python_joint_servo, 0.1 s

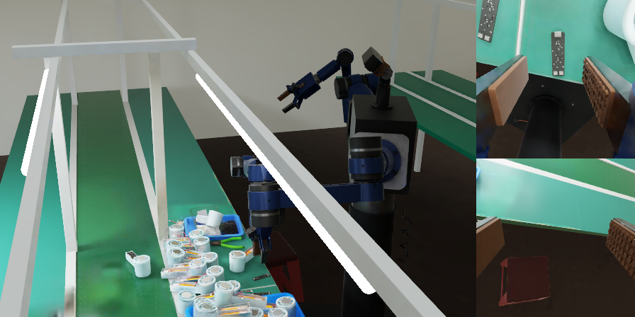R joints 86 -86 -153 76 120 -33, 324 -502 408, 77 2 -63, 31 -88 35, 75. L joints 6 53 -99 91 -70 69, 330 189 88, 0 -1 -100, 57 -82 1, 44. Torso joints 81. Base. Camera 150 1874 1104, 14 -92 -37, -99 -15 0
right.servo_j([1.508, -1.504, -2.665, 1.328, 2.102, -0.572])
right.gripper.move(0.075)
left.servo_j([0.104, 0.931, -1.723, 1.583, -1.219, 1.210])
left.gripper.move(0.044)
torso.move(0.081)
base.move(0.000, 0.000, 0.000)

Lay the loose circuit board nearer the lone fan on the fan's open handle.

left.servo_j([0.135, 0.954, -1.704, 1.616, -1.210, 1.199])
